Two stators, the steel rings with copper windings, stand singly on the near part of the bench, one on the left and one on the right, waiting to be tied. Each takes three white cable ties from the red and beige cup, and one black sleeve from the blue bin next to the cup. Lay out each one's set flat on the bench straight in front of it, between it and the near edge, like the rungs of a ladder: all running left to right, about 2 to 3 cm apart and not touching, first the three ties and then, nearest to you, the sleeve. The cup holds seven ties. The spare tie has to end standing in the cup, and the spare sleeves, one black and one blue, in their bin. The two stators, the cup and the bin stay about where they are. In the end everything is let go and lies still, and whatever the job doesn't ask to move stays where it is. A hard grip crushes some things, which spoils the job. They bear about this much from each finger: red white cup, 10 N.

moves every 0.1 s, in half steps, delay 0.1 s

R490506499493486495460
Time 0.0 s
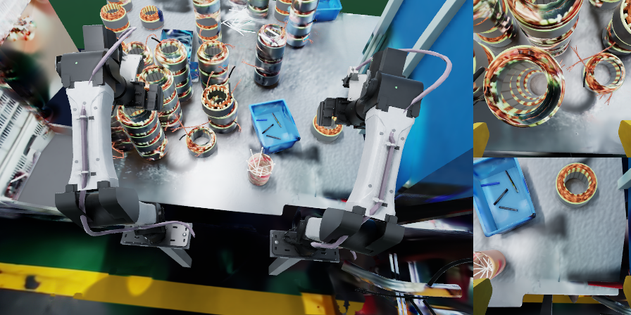C562 R574641358504589545600499494094 L439641370503588547600501493094

R480510500487474491460
R468518501481462488460
R460516506483454486460
R456514506487450485471
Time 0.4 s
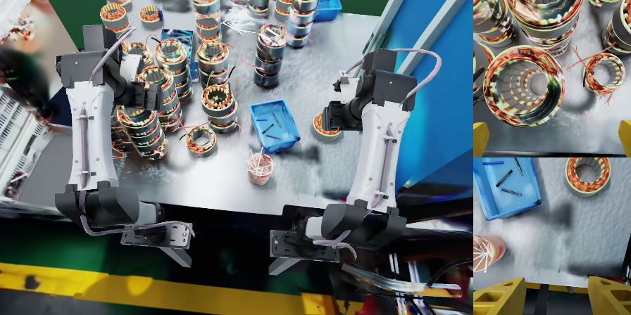C562 R569647356499594534600498508024 L439641370503588547600501493094

R454514504489448485491
R452522502489446487500
R450534501487446487500
R450548499485446489500
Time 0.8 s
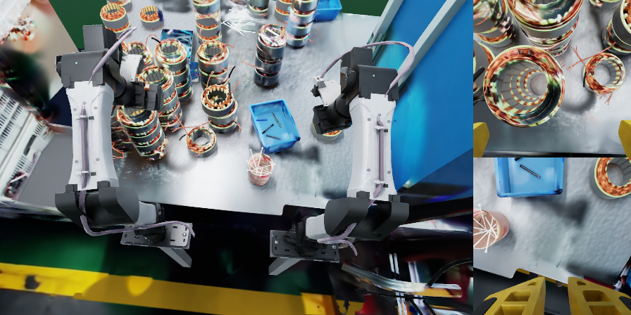C562 R560650356496596527594494534015 L439641370503588547600501493094

R449558497485446491500
R452562498489446491500
R450564499491444493500
R449568497493444493500
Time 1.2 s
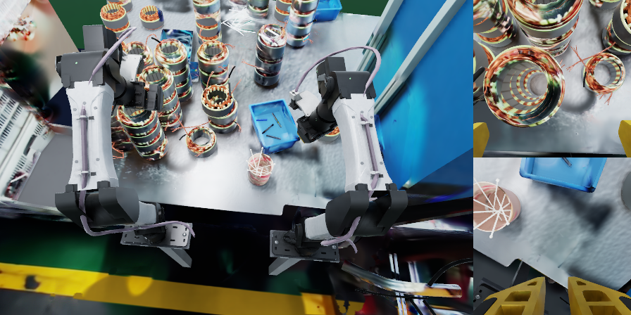C562 R552661355494598517581495559015 L439641370503588547600501493094

R449570495495444492500
R465546493497458494500
R467544493499458494500
R466546497503458494500
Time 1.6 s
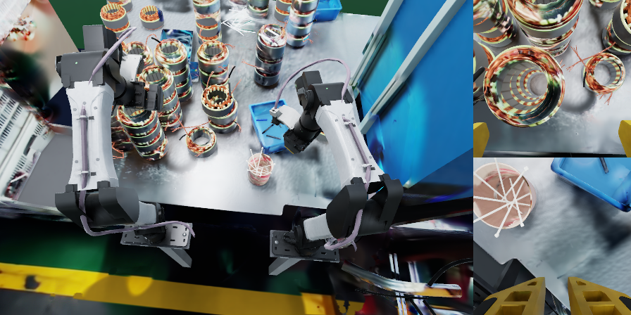C562 R546671354493599512565495575015 L439641370503588547600501493094

R469542493501462494500
R473534490503464494500
R476528496505466493500
R475526494505468493500
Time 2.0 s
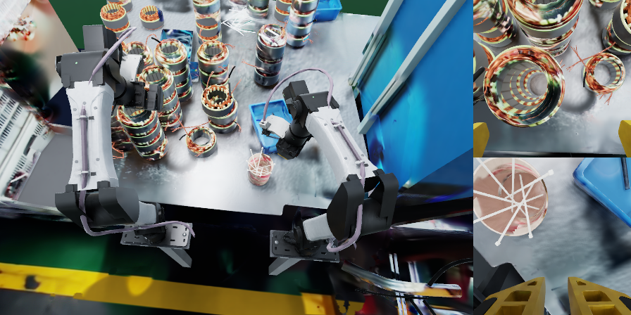C562 R541680353494599510551494586015 L439641370503588547600501493094

R480520496505472493500
R486510497506480495500
R488506499506482495500
R488506499506482495500
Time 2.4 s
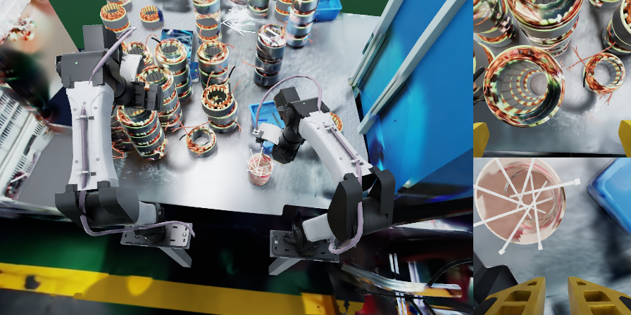C562 R538683352495599510541493591015 L439641370503588547600501493094

R488508499506480495500
R488510499506478495500
R488510499506478495500
R488506499506480495500
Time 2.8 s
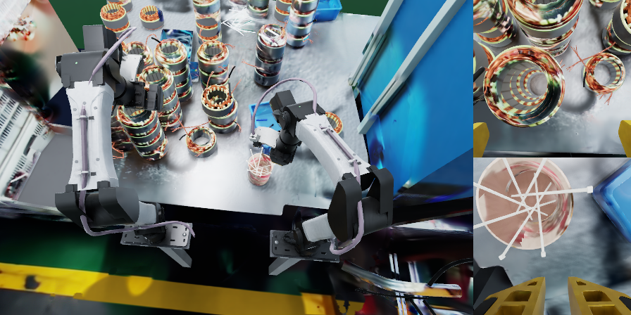C562 R537686351496599511534491594015 L439641370503588547600501493094

R492502499504486496500
R494498501504490498500
R494496503504494500500
R494496503504494500500
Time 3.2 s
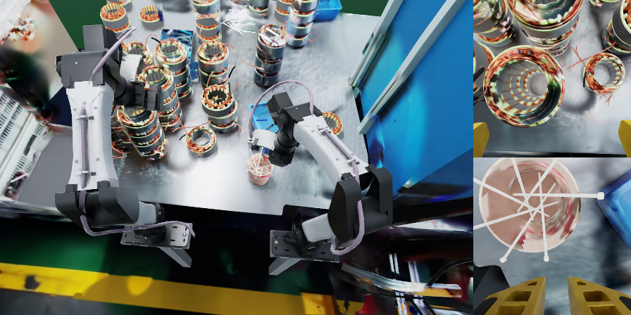C562 R536686351497599511530491595015 L439641370503588547600501493094

R494496503504494500500
R494496503504494500500
R496496500
hold
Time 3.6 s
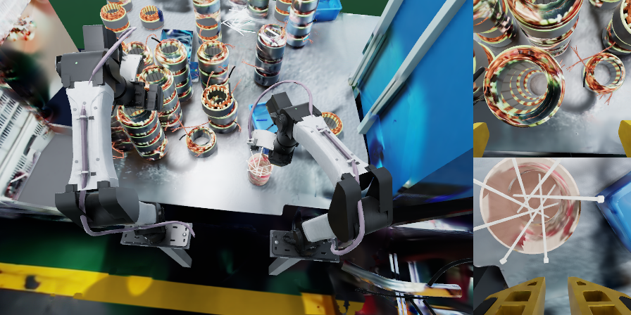C562 R536686351497599512528490595015 L439641370503588547600501493094

hold
hold
hold
hold
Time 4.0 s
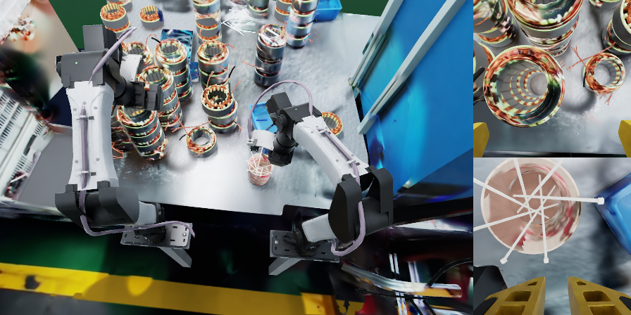C562 R536686351497599512527489596015 L439641370503588547600501493094

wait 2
R496506496496504500500
R491512491492508499500
R493520493488508497500
R497528494486508495500
R502534496483506493500
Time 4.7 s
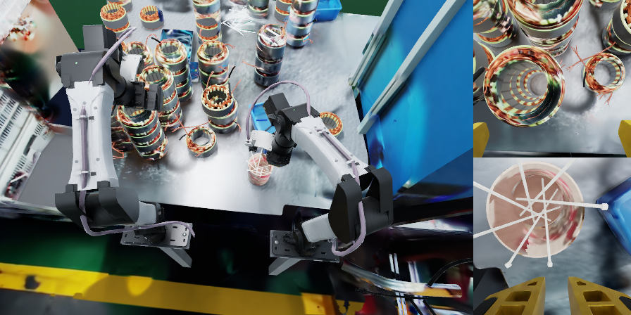C562 R534687351497599510528491596015 L439641370503588547600501493094

R502532496483506493500
R502530496483504493500
R502528496486504495500
R502522496488504495500
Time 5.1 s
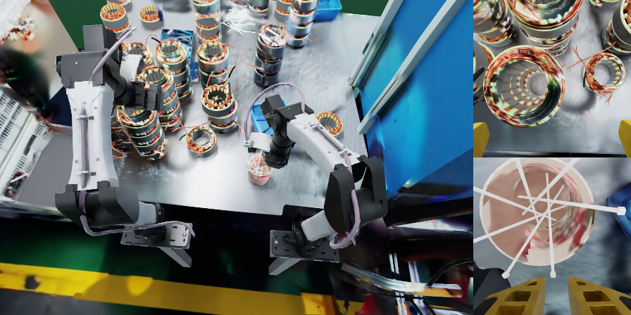C562 R534691350500600504528496596015 L439641370503588547600501493094

R502522496488504495495
R502524496488504495495
R502520498490504497500
R502514498492504497500
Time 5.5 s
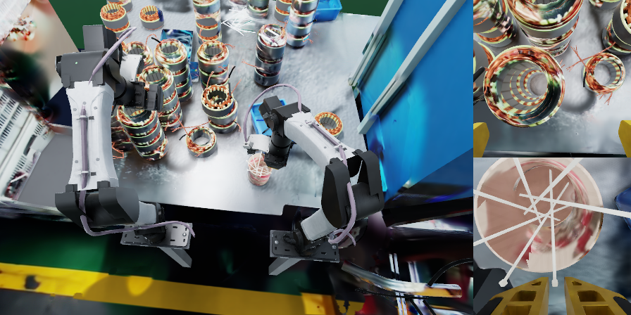C562 R535693350501600501528499596009 L439641370503588547600501493094

R502510496494504499500
R502510498494504499500
R502510496494504499500
R502510498494504499500
R502508498494504499500
R502504500
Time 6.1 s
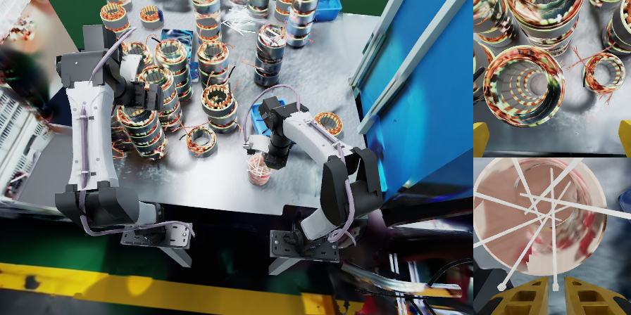C562 R535694350502600499529500596009 L439641370503588547600501493094

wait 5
R498496502
R498496502
R498496504
R498496504
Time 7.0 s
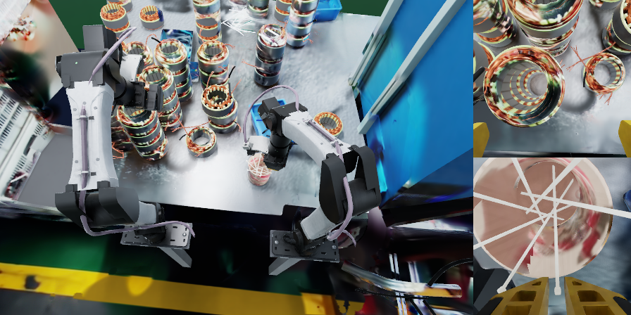C562 R535695350502600498530501595009 L439641370503588547600501493094

R498496504
hold
hold
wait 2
R500500500500500500491
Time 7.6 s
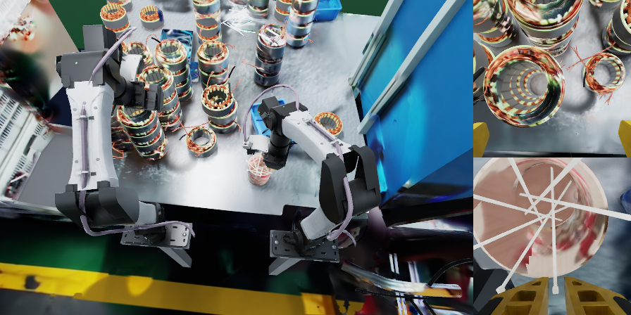C562 R535694350502600499530501595009 L439641370503588547600501493094

R500500500500500500491
hold
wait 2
R501488508504500502500
R503474516510500503500
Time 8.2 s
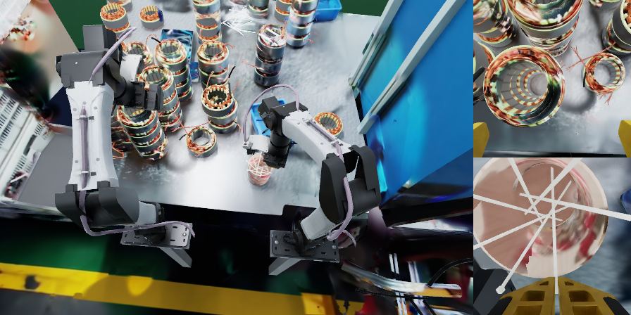C562 R535694350502600499530501595000 L439641370503588547600501493094

R517446514510500503500
R533420507510500503500
R547394504512498503500
R550380501514496503500
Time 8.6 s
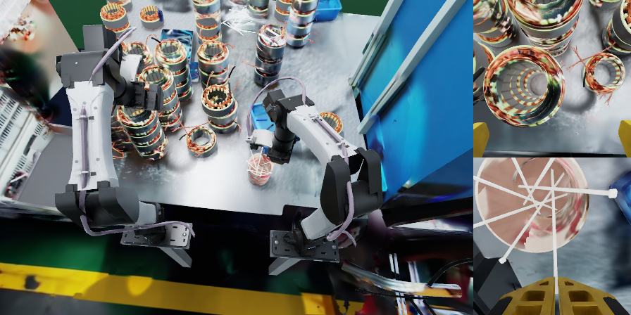C562 R539684351502600499532500595000 L439641370503588547600501493094

R518398498513490509500
R482422496512484517500
R473458494507486515500
R479480494505490514500
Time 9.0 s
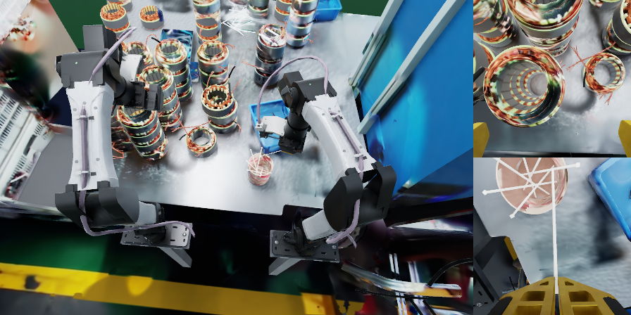C562 R541670351498600504529497595000 L439641370503588547600501493094

R487490493503494510500
R489490493503494508500
R491490493503494506500
R491490493505496506500
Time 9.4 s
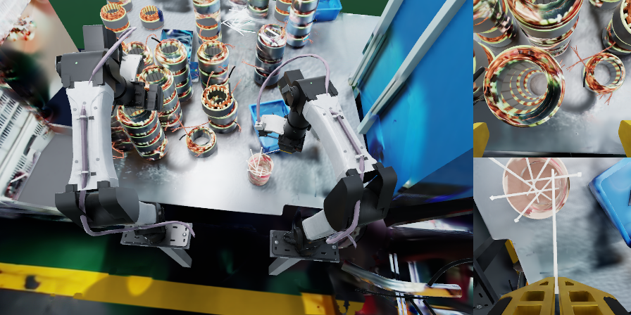C562 R540670351496600504528497596001 L439641370503588547600501493094

R493492495504496504500
R496496496
R496500496
R498504498
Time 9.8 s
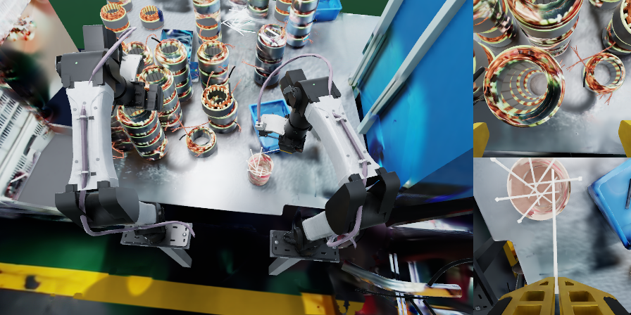C562 R539668350494600506527496596001 L439641370503588547600501493094

R498504498
hold
R500504498
R502504498
R502504498
R502504498
R502504498
R502504498
R502504498
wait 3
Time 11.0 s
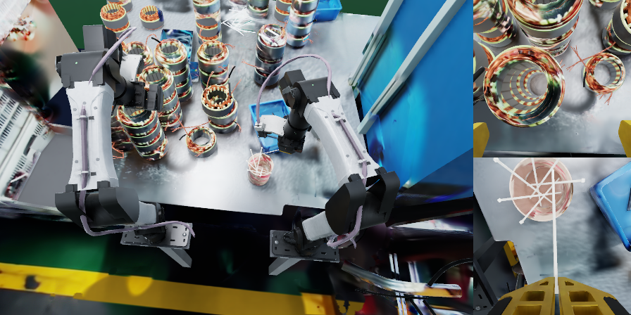C562 R539669350494600505526496596001 L439641370503588547600501493094

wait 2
R470502501499496508500
R440502500499492516500
R428504499498492518500
R420514499498492520500
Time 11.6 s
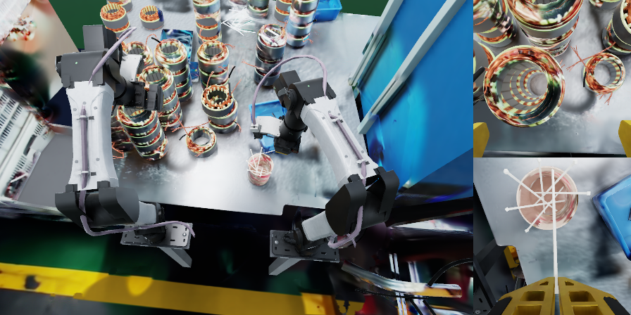C562 R533668349490599506522497598001 L439641370503588547600501493094

R416524502498492520500
R410532502496492520500
R436526500493496515500
R436530500493496515500
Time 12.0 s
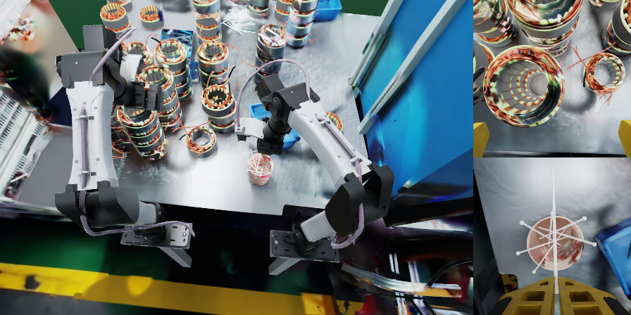C562 R520672349480598506516497599001 L439641370503588547600501493094

R430536502495494516500
R418544502495492516500
R439536496493496513500
R440538498493496511500
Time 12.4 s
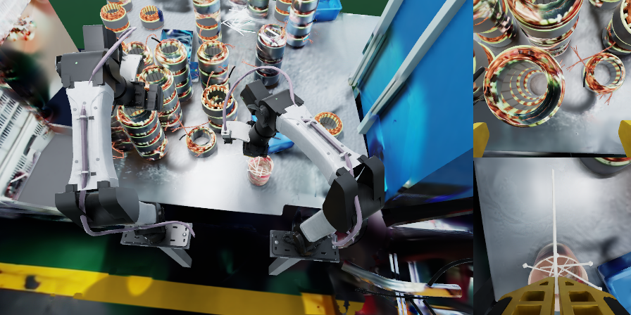C562 R509677350473596507511496599001 L439641370503588547600501493094

R434540502495494511500
R422550503495492512500
R444544499493496509500
R448546501492496505500
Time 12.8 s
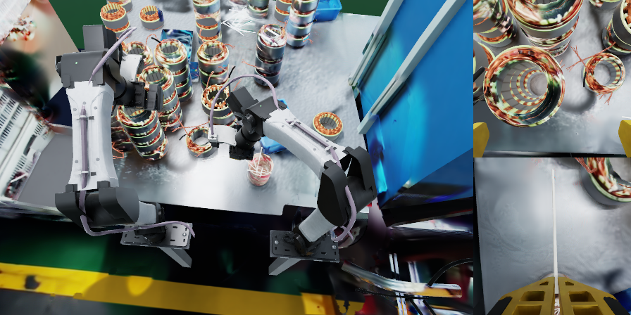C562 R498683351467594506506496600001 L439641370503588547600501493094

R440548505494496505500
R430560508492494505500
R450548503492496503500
R455552508490498501500
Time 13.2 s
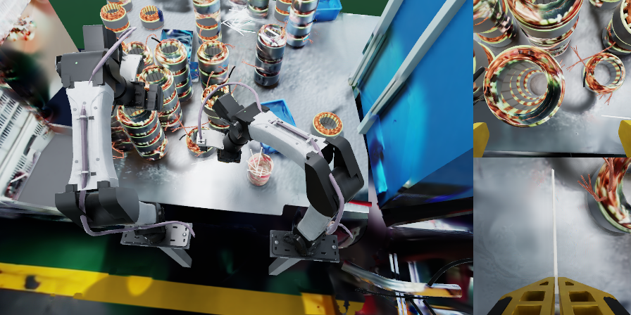C562 R490690352465594504503497600001 L439641370503588547600501493094

R451554515492500499500
R446562519492500497500
R461558518
R478546520
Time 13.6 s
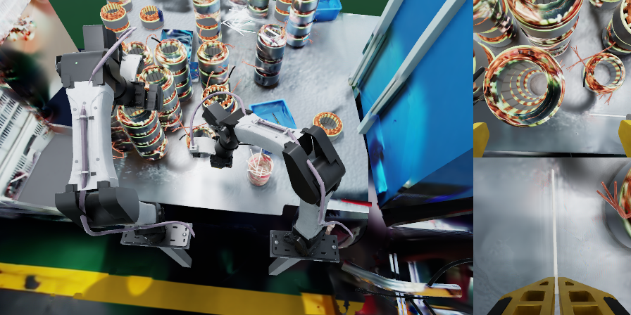C562 R484701353468595499502502600001 L439641370503588547600501493094

R491542515
R502540502
R508544499494502497500
R506540503
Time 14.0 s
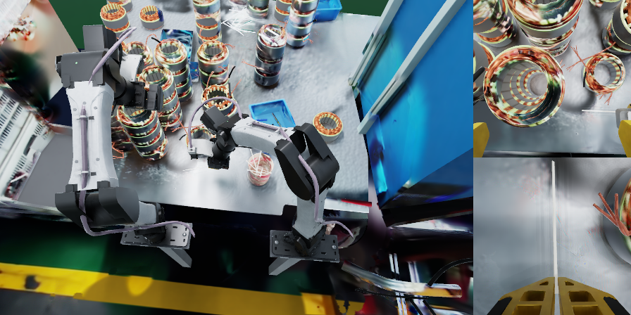C562 R483705354466594501502500600001 L439641370503588547600501493094

R505540506
R506538503
R506534503
R506532503
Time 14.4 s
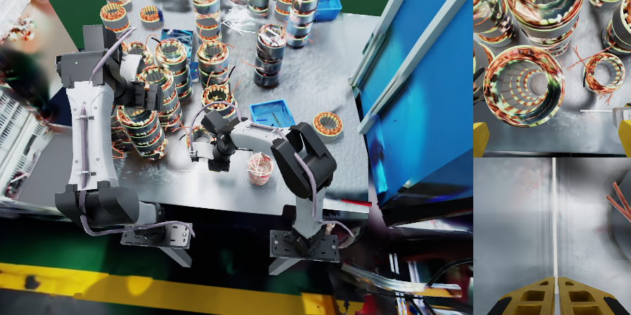C562 R483709354466594501502500600001 L439641370503588547600501493094

R504532504
R506534503
R506528503
R506522503
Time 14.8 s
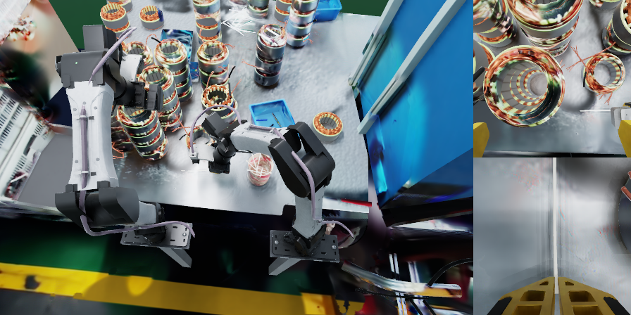C562 R483712353467594501502500600001 L439641370503588547600501493094

R505516506
R503514508
R505512506
R503506506
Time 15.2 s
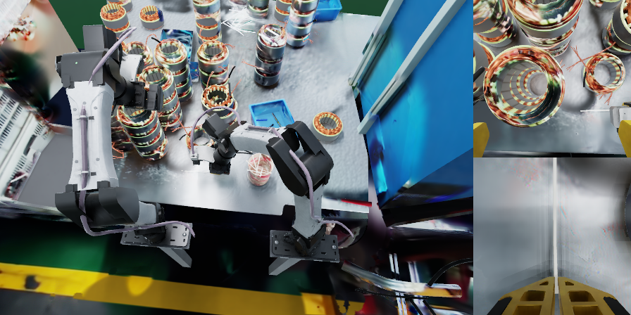C562 R484714353467594500502501600001 L439641370503588547600501493094

hold
hold
hold
hold
R498498502500500500514
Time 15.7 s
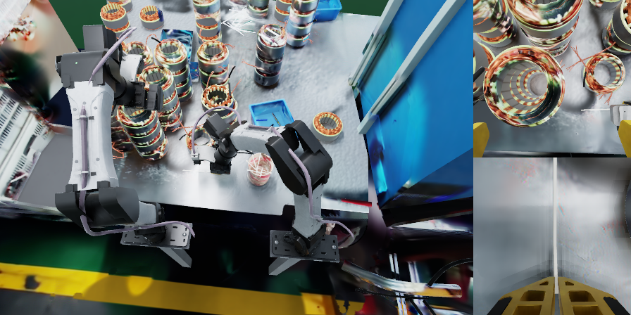C562 R484714354467594499502502600001 L439641370503588547600501493094

R498498502500500500514
R498498502500500502510
R498496502
R498496502
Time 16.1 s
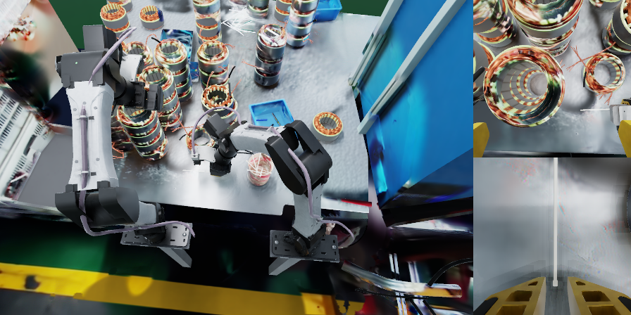C562 R484714354467594499502502600014 L439641370503588547600501493094

R498496500
R496482504504500504500
R493468507509500505500
R505446506504510502500
R517422507500520498500
R533396509500536496500
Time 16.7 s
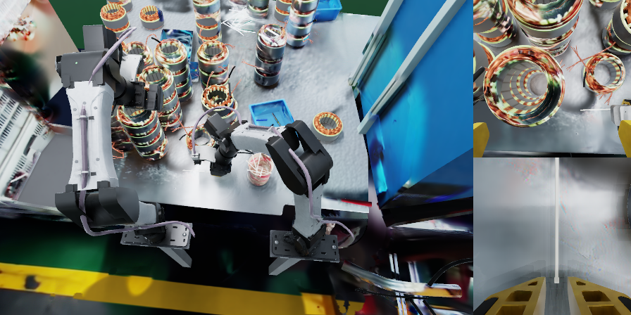C562 R486712351470595496504506600014 L439641370503588547600501493094

R540382518502546496500
R556382515503554494500
R565388510505556493500
R577402503505558491500
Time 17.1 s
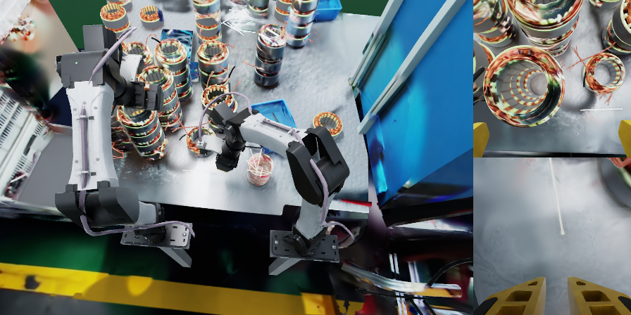C562 R495697351474596498527509596014 L439641370503588547600501493094

R582410500507560491500
R584428496509558491500
R586444492507556491500
R569468490505544491500
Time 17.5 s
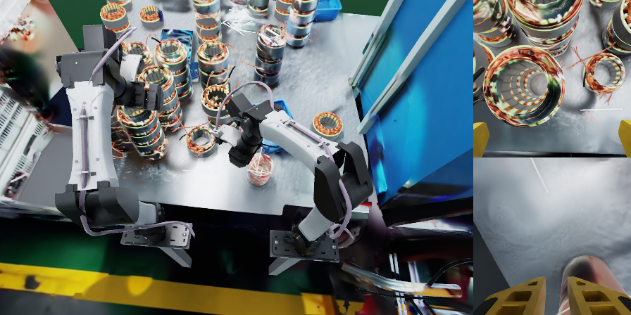C562 R507685350477597506552507585014 L439641370503588547600501493094

R575488481501544488500
R576498477501544488500
R568498480501538488500
R563496482503538490500
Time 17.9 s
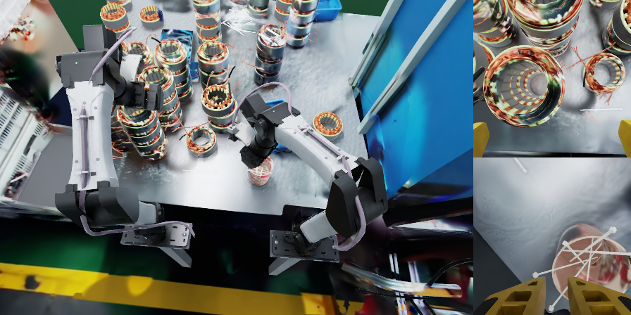C562 R518684347482598508568506573014 L439641370503588547600501493094

R555500485503534490500
R553502483501534490500
R547502486503530490500
R537502489503522490500
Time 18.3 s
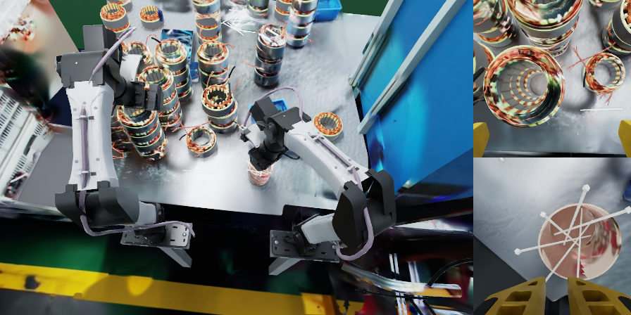C562 R523684345485598510578505563014 L439641370503588547600501493094

R535502489503520490500
R533502489503520490500
R535502489501522490500
R535502489503522492500
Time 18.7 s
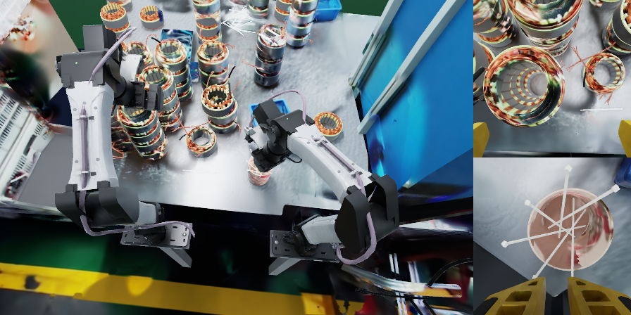C562 R526684344488599511582504557014 L439641370503588547600501493094

R535502489503522492500
R531502489503518492500
R524500494503514492500
R520500494503510492500
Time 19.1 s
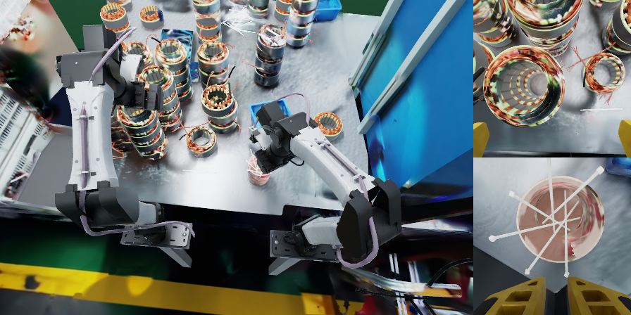C562 R528685344490599512586503551014 L439641370503588547600501493094

R520500494501508492500
R518500494501506494500
R518500494503506494500
R514500497504504496500
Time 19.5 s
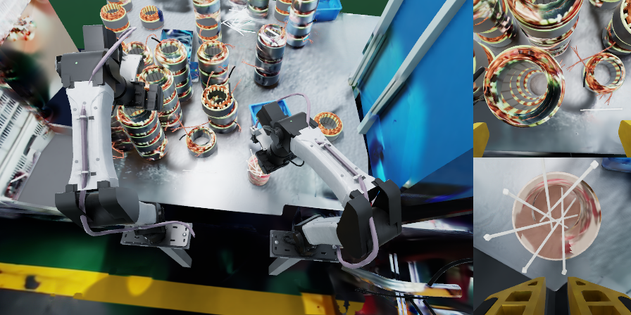C562 R530685343491599512587502549014 L439641370503588547600501493094

R510498497
R506500499
hold
hold
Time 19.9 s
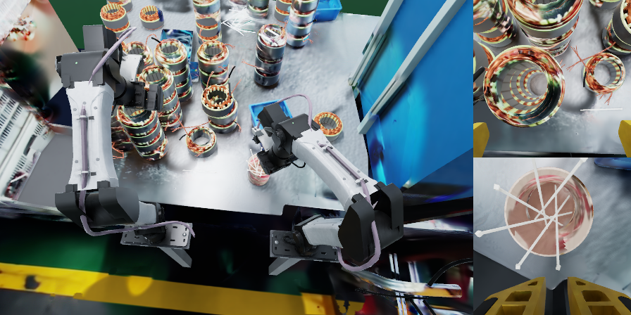C562 R531685343493599513588500548014 L439641370503588547600501493094

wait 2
R500514498492502497500
R500526498487502493500
R500534500483502492500
R500536500483502492500
R500530500485502493500
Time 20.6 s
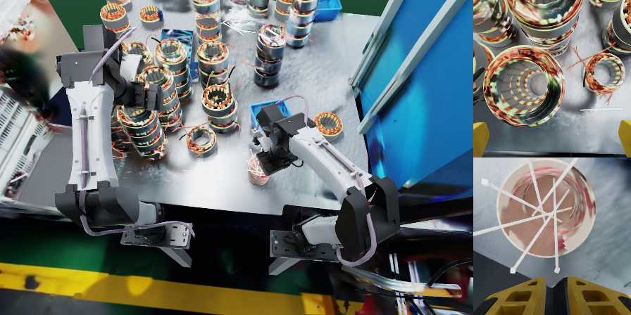C562 R531688343496600507588500547014 L439641370503588547600501493094

R500526500487500493500
R500524500487500493500
R500520500491500495500
R498520502491500495495
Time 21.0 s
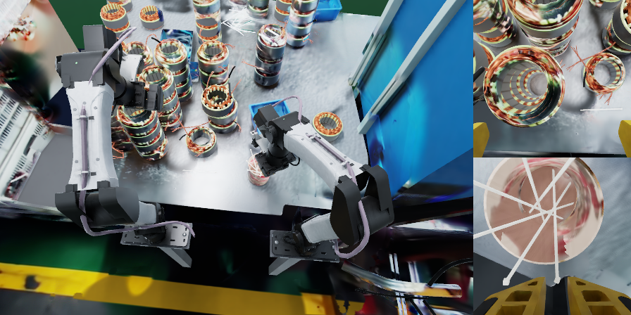C562 R531692342499600502588500547014 L439641370503588547600501493094

R498520502491500495495
R498518502492500497500
R498512502
R498508502
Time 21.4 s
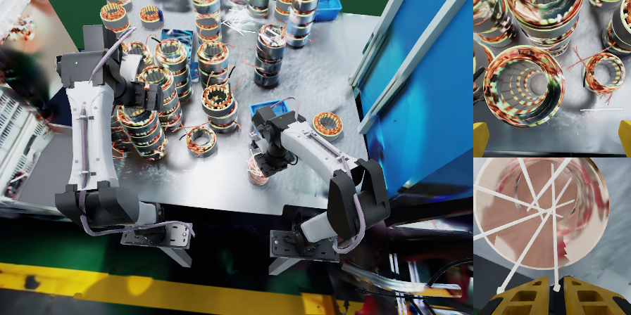C562 R532693342501600499589500546009 L439641370503588547600501493094

R498506502
R498506500
R496506500
R496506502
R496504502
hold
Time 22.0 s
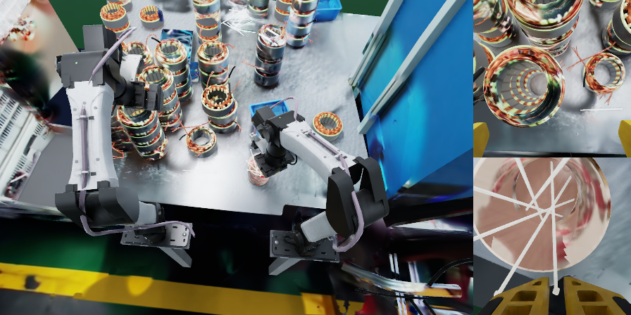C562 R532694342502600497589500546009 L439641370503588547600501493094

hold
R496498502
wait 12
R500498502500500500492
R500498500500500500492
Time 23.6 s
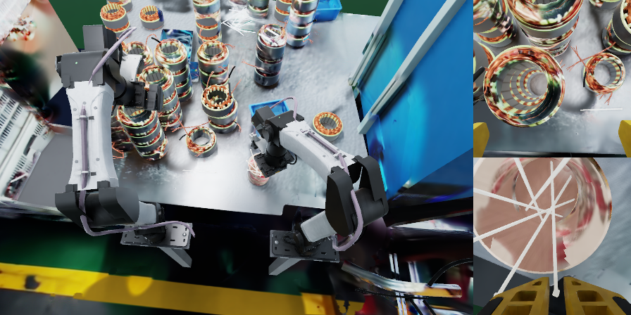C562 R532694342502600498589500546001 L439641370503588547600501493094

hold
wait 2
R498488504504500502500
R497474508508500503500
R502444498511500505500
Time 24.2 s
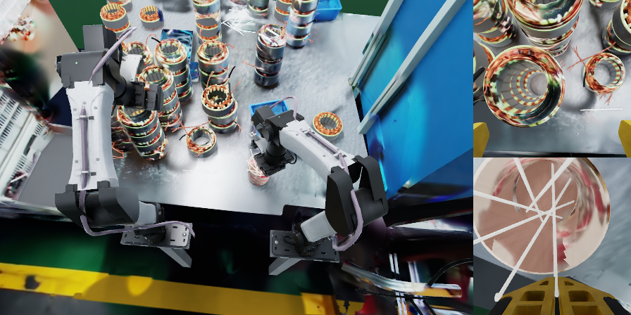C562 R531693343501600499589500546001 L439641370503588547600501493094

R507420485512500505500
R515394470512500505500
R519382466511500505500
R502398474509486507500
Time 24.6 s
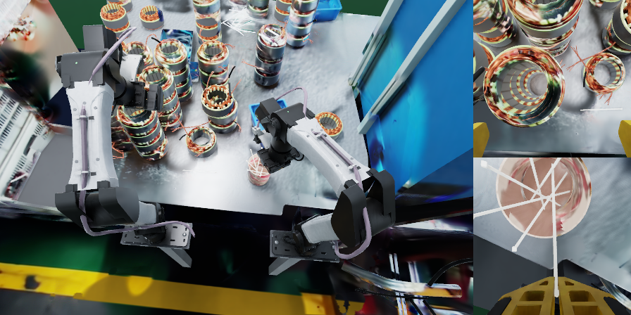C562 R534678339500600501589500546001 L439641370503588547600501493094

R481416486509472511500
R479454492505474508500
R485480489503480506500
R491496491498488502500
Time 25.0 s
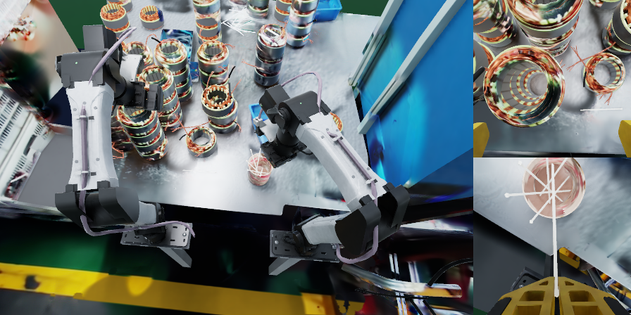C562 R532668338497600506584500554001 L439641370503588547600501493094

R495498488498492502500
R495498490498494502500
R495498490498494502500
R495498492
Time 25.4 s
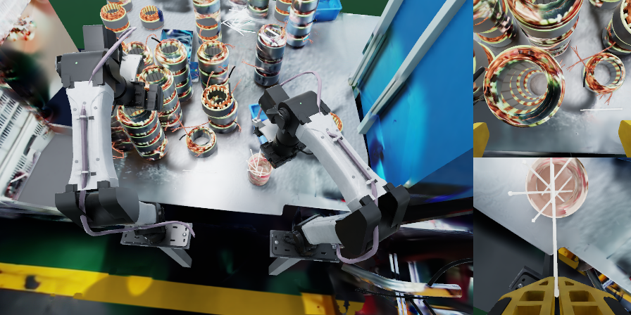C562 R532668338496600505583500556001 L439641370503588547600501493094

R495498494
R498498496
hold
hold
